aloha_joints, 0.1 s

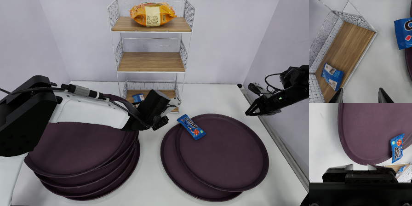R joints -14 108 82 -57 -34 -30, 385 -395 127, 22 53 -82, -38 82 43, 29. L joints -54 124 85 0 -28 23, 396 -17 112, 78 -28 -57, -62 -53 -58, 44. Camera -84 5 589, 75 0 -66, 1 -100 1
[-0.947, 2.162, 1.487, -0.002, -0.484, 0.408, 0.47, -0.239, 1.888, 1.436, -1.003, -0.601, -0.532, 0.30]

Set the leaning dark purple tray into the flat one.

[-0.992, 2.130, 1.412, 0.019, -0.374, 0.590, 0.42, -0.268, 2.042, 1.585, -1.244, -0.511, -0.694, 0.29]
